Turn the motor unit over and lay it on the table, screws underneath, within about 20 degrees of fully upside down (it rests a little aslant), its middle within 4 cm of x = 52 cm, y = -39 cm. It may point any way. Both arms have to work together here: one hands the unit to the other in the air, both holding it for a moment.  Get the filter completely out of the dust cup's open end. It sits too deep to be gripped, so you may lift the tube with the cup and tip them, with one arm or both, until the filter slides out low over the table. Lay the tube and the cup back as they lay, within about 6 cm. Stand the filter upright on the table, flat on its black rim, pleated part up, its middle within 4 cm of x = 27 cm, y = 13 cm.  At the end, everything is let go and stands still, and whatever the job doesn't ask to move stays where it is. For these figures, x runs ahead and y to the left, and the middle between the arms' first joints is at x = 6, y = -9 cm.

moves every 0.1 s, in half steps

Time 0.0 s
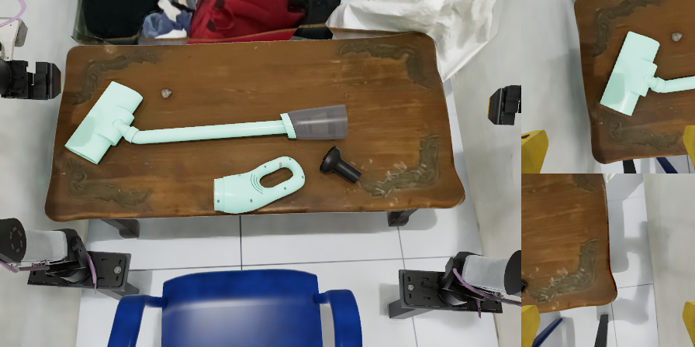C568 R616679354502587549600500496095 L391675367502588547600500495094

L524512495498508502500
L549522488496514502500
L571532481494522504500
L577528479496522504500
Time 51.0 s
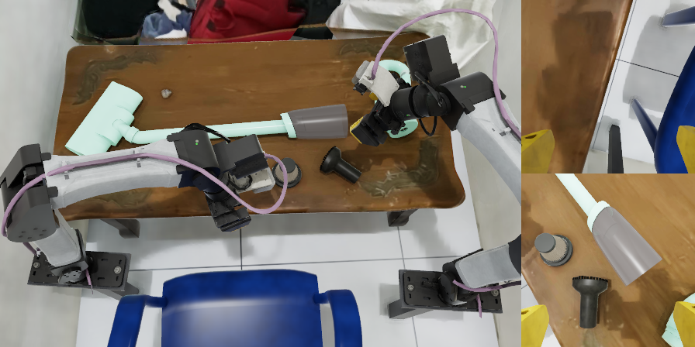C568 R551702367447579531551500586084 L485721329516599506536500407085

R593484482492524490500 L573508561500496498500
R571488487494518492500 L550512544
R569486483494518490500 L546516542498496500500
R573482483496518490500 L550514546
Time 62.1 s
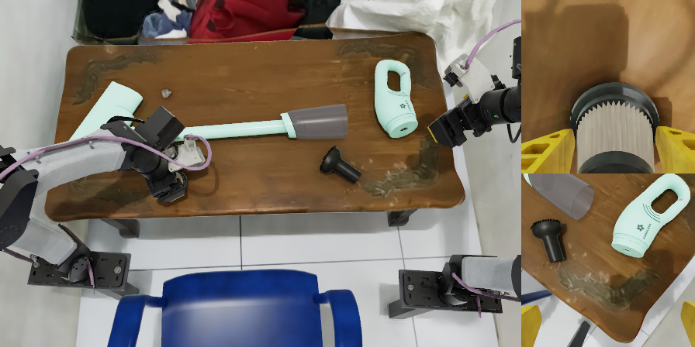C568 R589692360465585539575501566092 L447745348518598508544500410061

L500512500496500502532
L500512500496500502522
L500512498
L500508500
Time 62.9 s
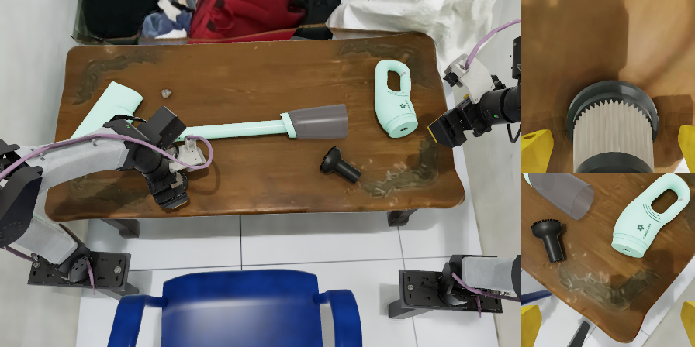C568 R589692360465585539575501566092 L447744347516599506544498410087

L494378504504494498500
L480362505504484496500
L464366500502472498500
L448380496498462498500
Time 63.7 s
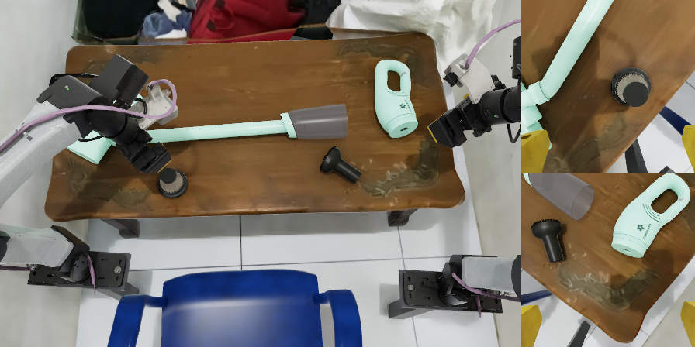C568 R589692360465585539575501566092 L440706353521596518567499426093

L454424494500464500500
L465456490498476502500
L475474489498484504500
L484484491500490502500
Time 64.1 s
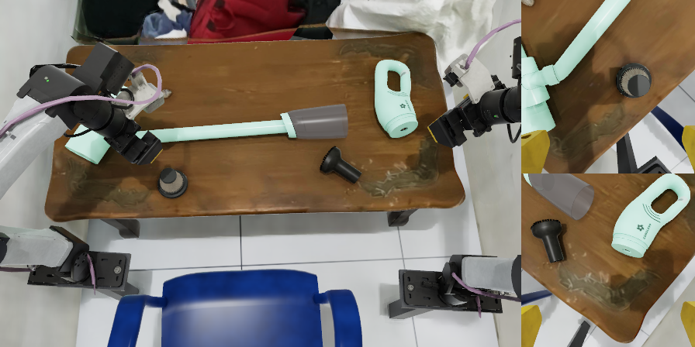C568 R589692360465585539575501566092 L437701353520596519575498433093

L488484495502492502500
L490484498504494502500
L492484498506494502500
L494484498506496500500
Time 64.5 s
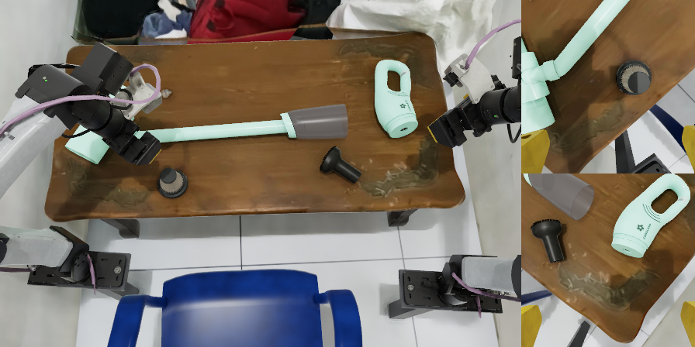C568 R589692360465585539575501566092 L436700352519596519576498435093

L496488498
L498494500
hold
hold
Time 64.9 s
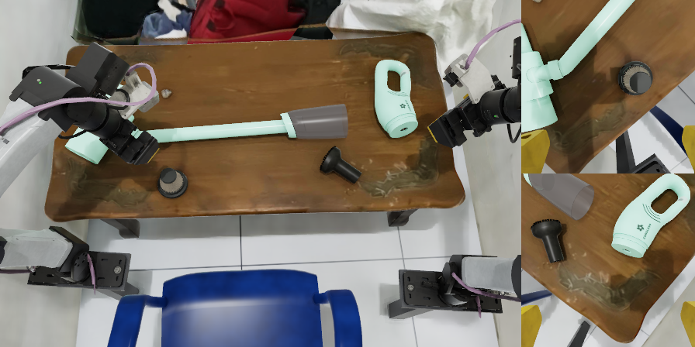C568 R589692360465585540575501566092 L435698352519596521577499436093

hold
hold
hold
hold
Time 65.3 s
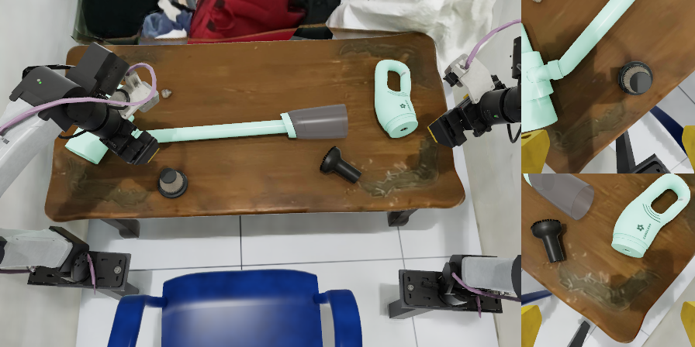C568 R589692360465585540575501566092 L435698352519596521577499436093

hold
hold
hold
hold
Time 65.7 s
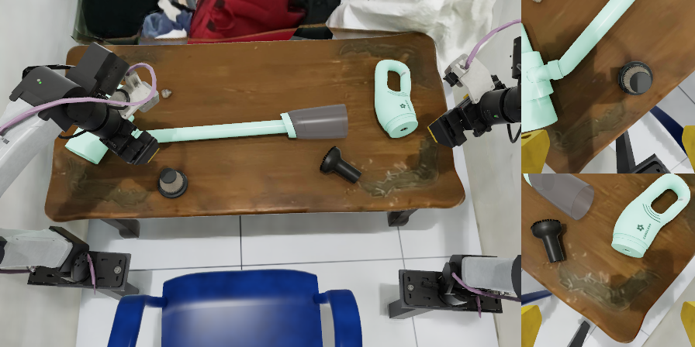C568 R589692360465585540575501566092 L435698352519596521577499436093

hold
hold
hold
hold
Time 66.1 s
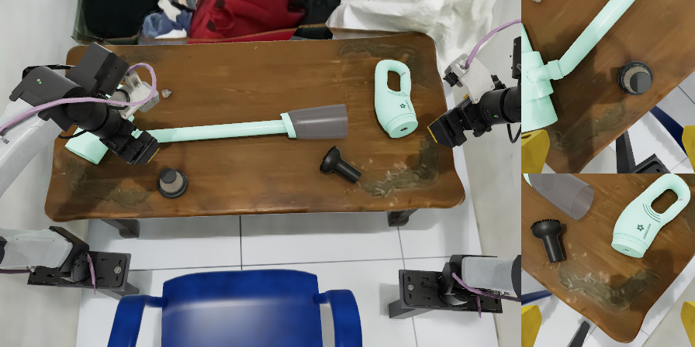C568 R589692360465585540575501566092 L435698352519596521577499436093

done
